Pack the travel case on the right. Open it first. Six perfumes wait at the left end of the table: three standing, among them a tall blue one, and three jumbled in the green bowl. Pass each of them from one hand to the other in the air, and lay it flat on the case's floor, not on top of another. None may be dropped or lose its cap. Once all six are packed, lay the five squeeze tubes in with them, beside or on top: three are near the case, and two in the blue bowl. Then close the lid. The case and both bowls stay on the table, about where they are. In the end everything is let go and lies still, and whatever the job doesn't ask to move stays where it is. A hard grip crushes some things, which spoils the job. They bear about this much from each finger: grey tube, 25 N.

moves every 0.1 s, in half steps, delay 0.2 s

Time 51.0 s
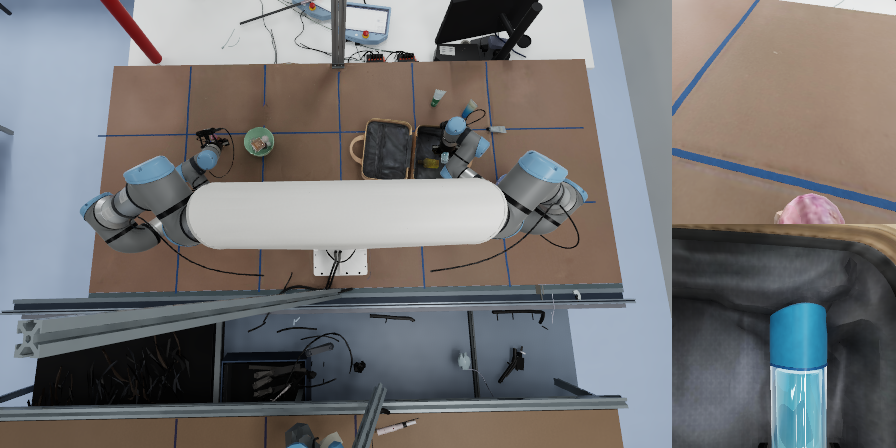C579 R638902417521598498597479488043 L349896436483577562597500526034

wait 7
R496482500 L500474500
R493462501 L500448500
R487426502 L519406499500502496490
R483394502 L536372496499502493490
R450390505505486507500 L585376493500506484490
R415392507510472515500 L628388489497508476490
R382406510515458524500 L666412486496510469490
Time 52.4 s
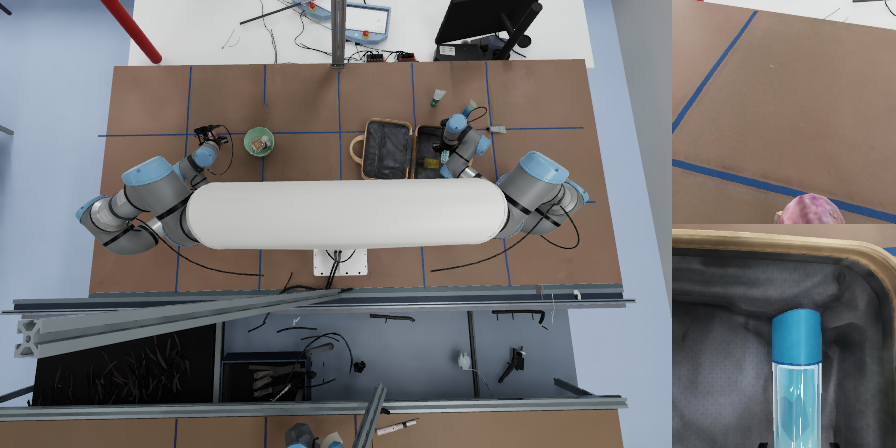C579 R636893417521598498597479488043 L352885437485577562597498525034

R356418512518450530500 L689430485496512464490
R340428512521444534500 L703442485497512460490
R332434510522440535500 L712450484497514460490
R327436510521440536500 L715454483495514459490
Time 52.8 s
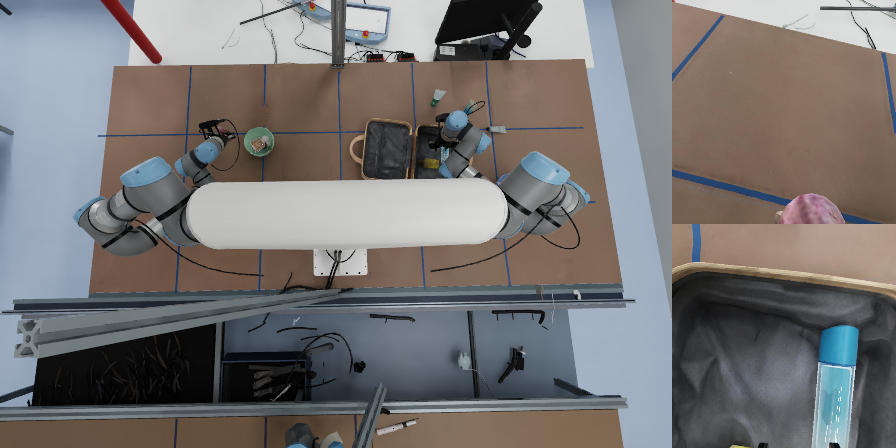C579 R622882419511599507599489504043 L371874435498579561597485521034

R324436511523438537500 L720454483495514459490
R323436510523438537500 L721454481495514459490
R323436510523438537500 L721454481496514457490
R323436510523438537500 L721454481496514457490
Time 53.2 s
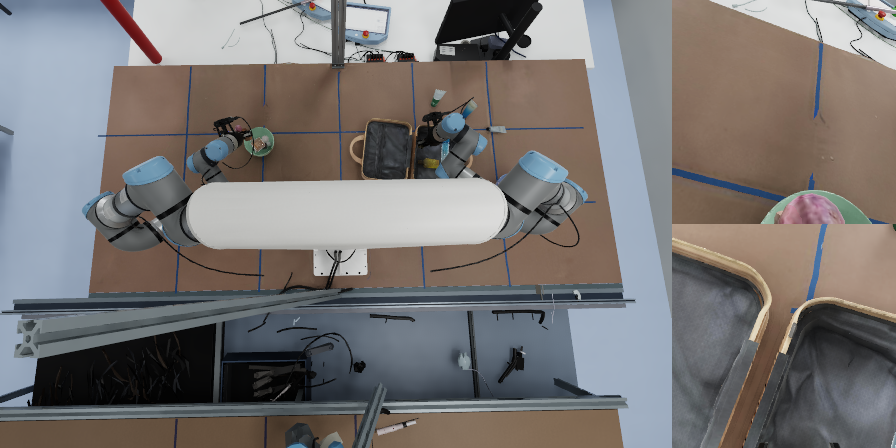C579 R602875420493598516596502528043 L397869434515579560594470516034

R323436510521438536500 L719454480496514457490
R324438511521438536500 L719454480496514457490
R324438508522438535500 L719454480495514459490
R324436508524438536500 L719454480495514459490
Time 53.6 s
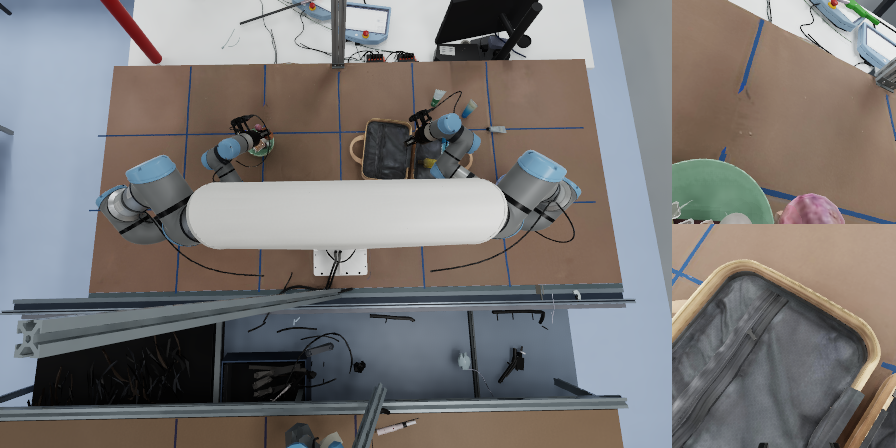C579 R580867422473594521584513552043 L423863432532576557588454512034

R324436508523438537500 L716456481495514459490
R326436507523440537500 L716454481495514459490
R326436507523440537500 L716454481495514459490
R326436507521440536500 L716454481495514459490
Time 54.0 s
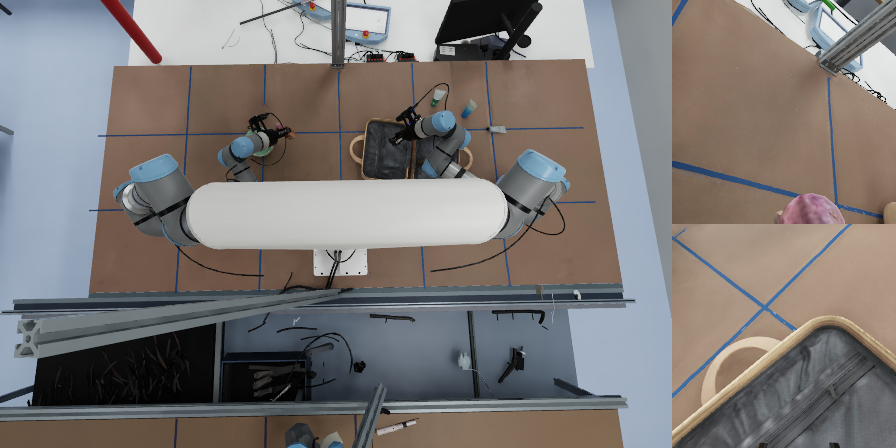C579 R559860423454586520566518573043 L449858430548570553579439508034

R326436507521438536500 L719454480495514459490
R333440507522440535500 L712456481495514459490
R342442507522444532500 L707456481497514460490
R368450505517454527500 L677464483495512466490
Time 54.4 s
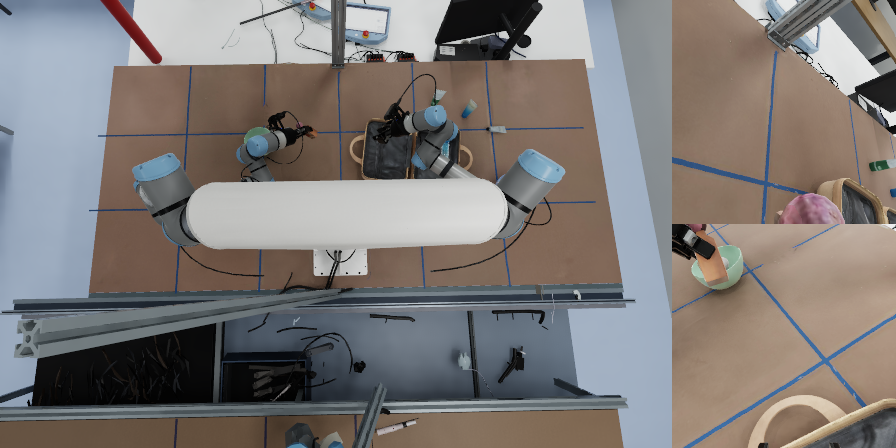C579 R541853424439578515545519587043 L471853429561562550570428505034

R392460504516462522500 L648468486497510471490
R427472502509474516500 L601478488497508480490
R454482501506484510500 L564488491498504487490
R475490500503490506500 L535494494499502493490
